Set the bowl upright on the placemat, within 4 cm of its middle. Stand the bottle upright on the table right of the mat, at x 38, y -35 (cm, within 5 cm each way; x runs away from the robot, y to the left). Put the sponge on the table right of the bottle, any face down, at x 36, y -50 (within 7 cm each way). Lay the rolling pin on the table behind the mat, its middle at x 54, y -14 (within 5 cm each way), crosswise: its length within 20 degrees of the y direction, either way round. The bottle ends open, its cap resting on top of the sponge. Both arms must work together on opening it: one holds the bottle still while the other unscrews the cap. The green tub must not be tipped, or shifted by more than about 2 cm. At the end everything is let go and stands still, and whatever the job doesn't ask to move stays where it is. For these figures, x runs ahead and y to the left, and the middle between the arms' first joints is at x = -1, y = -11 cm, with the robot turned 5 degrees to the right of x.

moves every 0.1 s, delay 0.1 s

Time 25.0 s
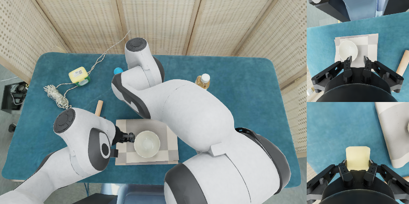C569 R486695343500600500461499408066e531579246 L473681276534594499406534502042e436544193

R540496475
R544492469
R546488465
R545487463
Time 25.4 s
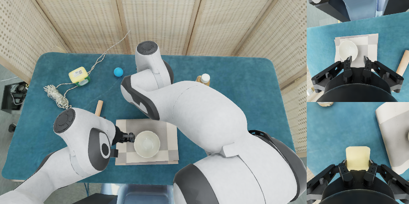C569 R497696339499600499461499408066e535575243 L473681276534594499406534502042e436544193

R544487461
R544488461 Le495499503
R544488461 Le494499503
R545489462
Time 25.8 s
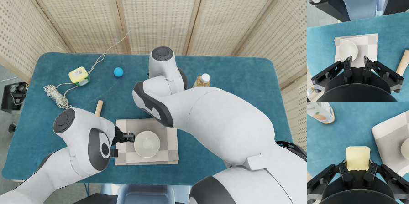C569 R508694332499600499461499408066e540567238 L473681277534594500406534502042e435544193

R545489462
R545489463
R544489463
R544490463
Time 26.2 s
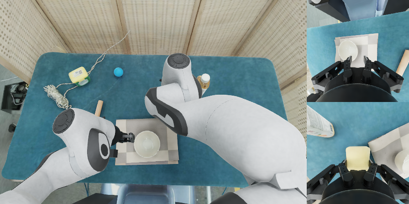C569 R521693324499600499461498408066e545562231 L473681276534594499406534503042e434544193

R544491463
R544492463
R544493464
R543494464
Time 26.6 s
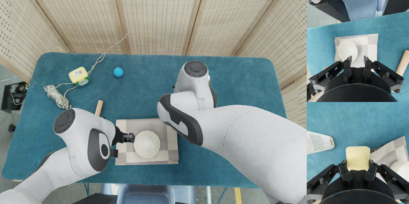C569 R533692316499600499461498408066e548557226 L473681276534594499406534502042e434544193

R542494465
R542495465
R542496465 Le495499503
R541497465 Le494499503
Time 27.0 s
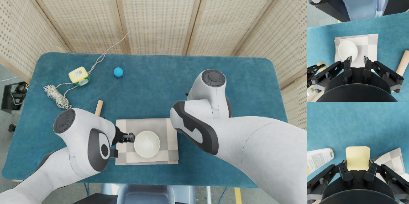C569 R545692308499600499461498408066e551554220 L473681276534594499406534502042e434544193

R541498466
R540499466
R540500466
R540501467
